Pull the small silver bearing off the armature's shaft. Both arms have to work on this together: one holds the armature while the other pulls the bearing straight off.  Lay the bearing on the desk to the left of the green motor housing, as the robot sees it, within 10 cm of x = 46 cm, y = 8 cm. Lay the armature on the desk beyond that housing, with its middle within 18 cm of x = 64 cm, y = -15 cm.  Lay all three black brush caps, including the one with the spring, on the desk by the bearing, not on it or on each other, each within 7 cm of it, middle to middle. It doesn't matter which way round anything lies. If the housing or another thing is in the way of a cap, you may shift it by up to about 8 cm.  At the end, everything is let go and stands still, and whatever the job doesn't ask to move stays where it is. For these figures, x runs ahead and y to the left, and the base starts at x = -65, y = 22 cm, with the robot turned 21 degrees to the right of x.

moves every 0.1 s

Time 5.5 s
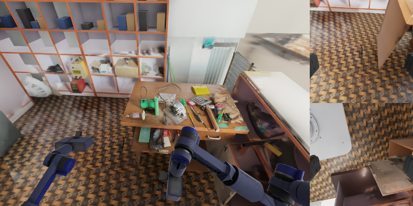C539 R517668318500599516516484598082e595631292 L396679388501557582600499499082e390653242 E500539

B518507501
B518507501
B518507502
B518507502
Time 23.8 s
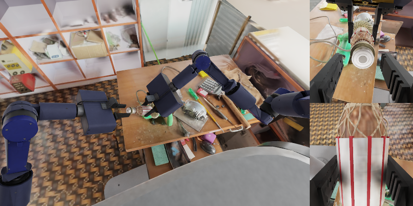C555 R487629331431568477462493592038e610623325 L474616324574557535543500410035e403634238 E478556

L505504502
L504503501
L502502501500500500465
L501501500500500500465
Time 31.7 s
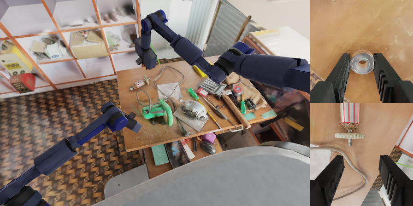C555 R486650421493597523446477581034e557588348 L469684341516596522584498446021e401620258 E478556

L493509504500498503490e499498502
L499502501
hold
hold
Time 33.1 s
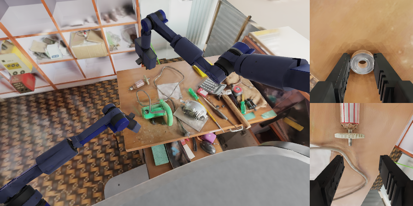C555 R486650421493597523446477581034e557588348 L468687342514596523585500447021e401619258 E478556

L500503500
L500503500
L500500500
L500500500
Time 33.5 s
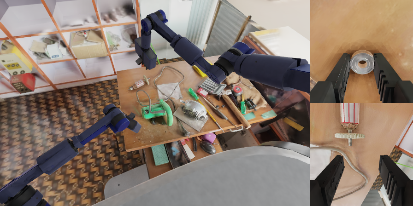C555 R486650421493597523446477581034e557588348 L468687342514596523585500447021e402619258 E478556

hold
hold
L500500500500500500520
L500500500500500500520
L500501500500500500513
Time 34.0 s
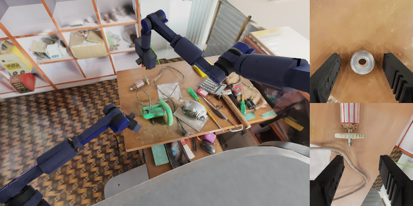C555 R486650421493597523446477581034e557588348 L468687342514596523585500447040e402619258 E478556

hold
hold
hold
L500489500
L500478500
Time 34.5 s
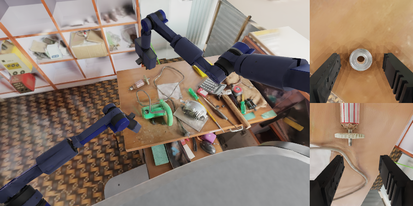C555 R486650421493597523446477581034e557588348 L468684342514596523585500447040e401620258 E478556

L509464493506495498500
L518455484512489496500
L520454480514489495500
L520454480514489495500
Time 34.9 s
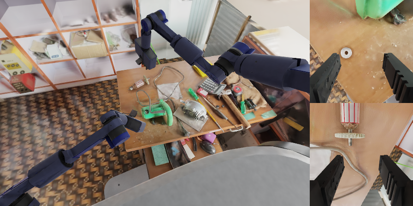C555 R486650421493597523446477581034e557588348 L476664336515590541592502461040e399623253 E478556

L512475489507494498500
L503496497
hold
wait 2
L506506500502496500500e506504496
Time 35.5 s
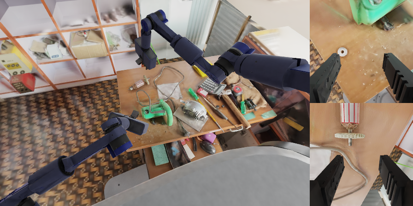C555 R486650421493597523446477581034e557588348 L477661334514588546594503465040e401625250 E478556

L520518499507489499500e519510487
L532523495511486497500e527514480
L529516493509490497500e522511482
L514507495503497499500e510505492
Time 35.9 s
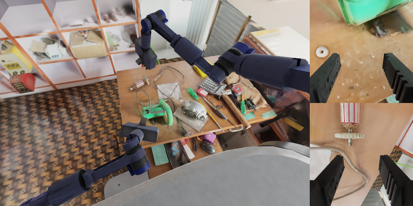C555 R486650421493597523446477581034e557588348 L487669332508582557598503481040e409629245 E478556

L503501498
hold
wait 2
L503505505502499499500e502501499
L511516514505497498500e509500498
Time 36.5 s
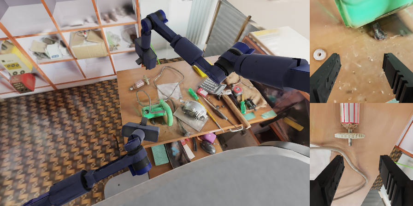C555 R486650421493597523446477581034e557588348 L489670334508580560598503483040e411629244 E478556

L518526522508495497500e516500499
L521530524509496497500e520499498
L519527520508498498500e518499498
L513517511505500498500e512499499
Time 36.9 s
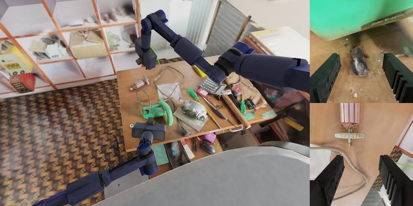C555 R486650421493597523446477581034e557588348 L496682343508572569599501488040e417629244 E478556

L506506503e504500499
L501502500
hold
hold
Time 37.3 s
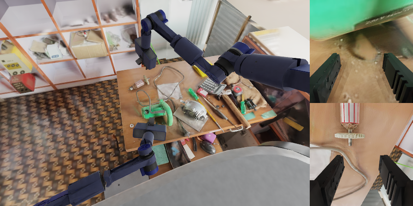C555 R486650421493597523446477581034e557588348 L497683344509571570599500488040e418629243 E478556

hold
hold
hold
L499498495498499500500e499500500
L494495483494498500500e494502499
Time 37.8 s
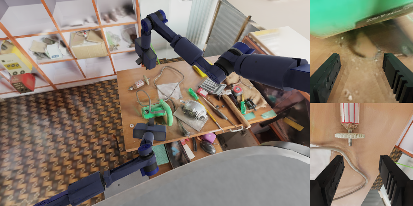C555 R486650421493597523446477581034e557588348 L497682342508573568599500488040e417629243 E478556

L488491468490498501500e486503497
L484488456487499501500e482504496
L482487451486501502500e481504496
L484488456488502502500e484503496
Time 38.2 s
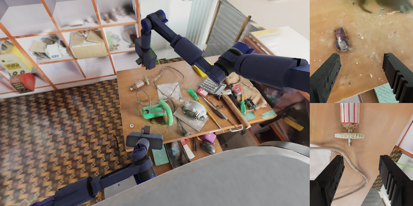C555 R486650421493597523446477581034e557588348 L491677323506584553599500488040e411631242 E478556

L490492472493502501500e489502498
L496497489e496501499
L499500498
hold
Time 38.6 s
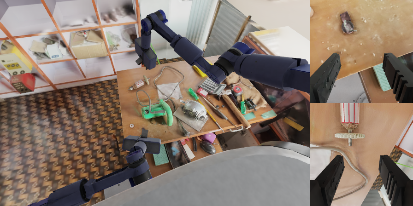C555 R486650421493597523446477581034e557588348 L489675318506586550599500487040e408631242 E478556

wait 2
L498509512e496494510
L490524536e487483528
L485524542e486480531
L490509522e493489516
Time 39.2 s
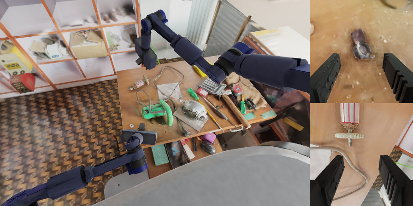C555 R486650421493597523446477581034e557588348 L484683330506587550599501488040e404626250 E478556

L497501505
hold
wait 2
L501501501
L502502502
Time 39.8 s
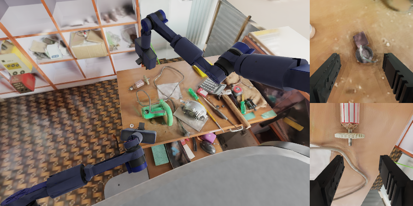C555 R486650421493597523446477581034e557588348 L484683331506587550599500487040e404625250 E478556

L502502502
L502503502
L501502502
L501502502499499500500
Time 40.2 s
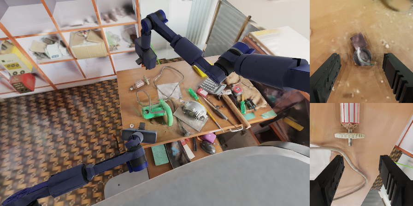C555 R486650421493597523446477581034e557588348 L485684331506587549599500488040e405625251 E478556

L501502502
L502502503
L502503503
L501502502
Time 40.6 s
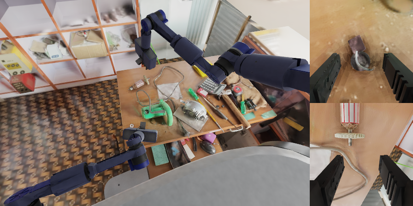C555 R486650421493597523446477581034e557588348 L485685332505587549599500488040e406625251 E478556

hold
L501502500
L500503500
L500502500
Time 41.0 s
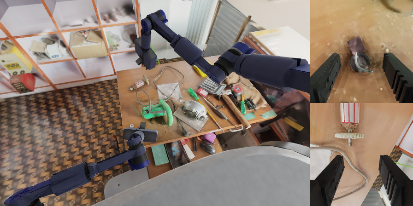C555 R486650421493597523446477581034e557588348 L485686333506587549599500488040e406625251 E478556

L500502500
L500503500
L501503500
L500503500
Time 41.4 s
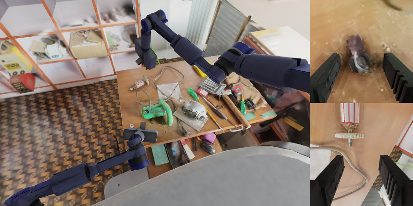C555 R486650421493597523446477581034e557588348 L486686333506587549599500488040e407625251 E478556

L500500500
L500500500
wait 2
L499500500
L499499500
L499500500500500500460
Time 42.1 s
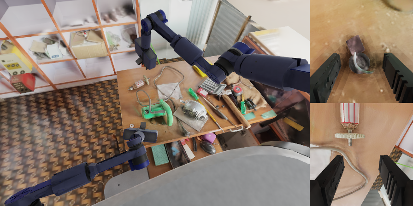C555 R486650421493597523446477581034e557588348 L486686333506587549599500488033e407625251 E478556

L499500500500500500460
L500500500500500500474
L500500500500500500483
L500500500500500500483
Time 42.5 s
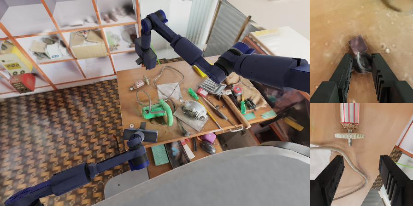C555 R486650421493597523446477581034e557588348 L486686333506587549599500488018e406625251 E478556

L500500500500500500483
L500491496
L499482492
L499489495
L500498499
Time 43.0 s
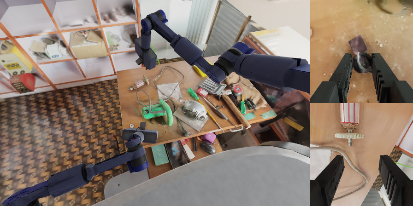C555 R486650421493597523446477581034e557588348 L486682331506587549599500488018e405625251 E478556

hold
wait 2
L496501505
L493502509
L492501511
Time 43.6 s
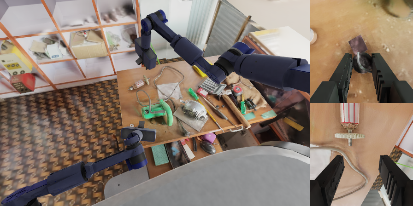C555 R486650421493597523446477581034e557588348 L484682333506587549599500488018e404624252 E478556

L492501511
L492502511
L492502511
L493501510
